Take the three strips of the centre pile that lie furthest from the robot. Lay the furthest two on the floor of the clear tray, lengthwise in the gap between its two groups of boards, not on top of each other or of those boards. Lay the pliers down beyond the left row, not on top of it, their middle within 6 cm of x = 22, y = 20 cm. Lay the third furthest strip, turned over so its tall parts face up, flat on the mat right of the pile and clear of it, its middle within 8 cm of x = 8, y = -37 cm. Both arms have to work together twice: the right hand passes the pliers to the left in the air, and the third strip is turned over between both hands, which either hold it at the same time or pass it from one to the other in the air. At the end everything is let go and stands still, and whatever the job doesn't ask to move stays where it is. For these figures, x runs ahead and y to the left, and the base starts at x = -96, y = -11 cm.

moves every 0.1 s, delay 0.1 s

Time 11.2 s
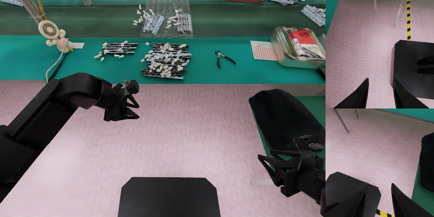C560 R575610273477571567594500533038e607576166 L482610307563577505509500400038e399584252

B521499500
B520499500
B520499500
B520499500
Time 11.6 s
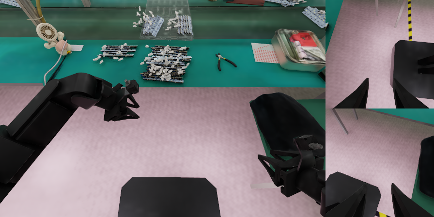C560 R570609272477571567594500533038e601575164 L477609306563577505509500400038e394583251

B520499500
B521499500
B521499501
B521499500
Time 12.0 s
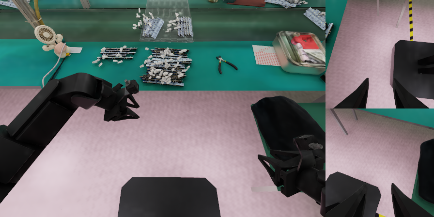C560 R570607274477571567595500532038e600573166 L477607309563577505508500400038e394581254

B521499500
B521499500
B521499500
B520499500
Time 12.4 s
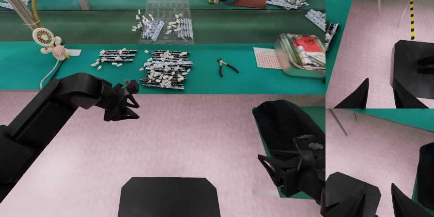C560 R571605275476571567594500533038e603571168 L478605309563577506509500400038e395579253

B520499500
B520499500
B520499500
B521499500
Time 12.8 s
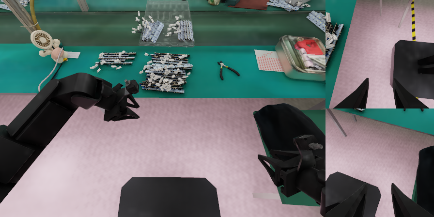C560 R572606274477571567594500533038e603572166 L478606308563577505509500400038e395580253

B521499500
B521499500
B521499500
B521498500
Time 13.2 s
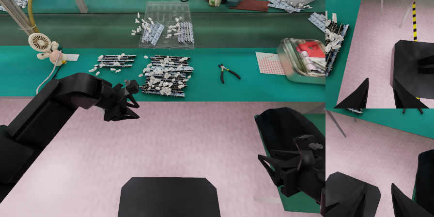C560 R573608272477571567594500533038e604574164 L480608306563577505508500400038e397582252

B521498500
B521498500
B520499500
B520499500
